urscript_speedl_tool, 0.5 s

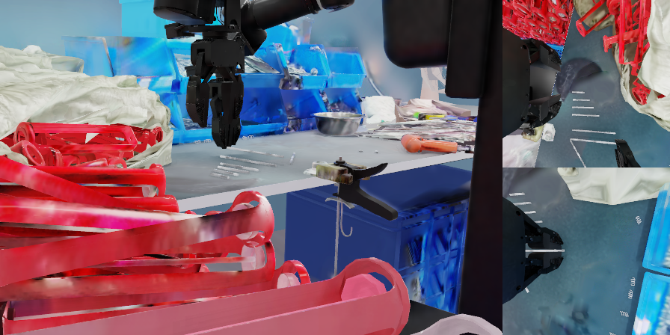R -64 205 1280, 0 100 -1, 65 1 76, 5. L -69 120 988, 0 100 0, 64 0 77, 59. Camera 239, 0 21 98, 100 -1 0

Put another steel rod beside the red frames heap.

speedl(in_tool([0.000, 0.014, 0.036, 0.00, 0.03, 0.00]), a=5) # right
rq_move(255) # right
speedl(in_tool([0.000, -0.001, 0.000, 0.00, 0.00, 0.00]), a=5) # left
rq_move(70) # left
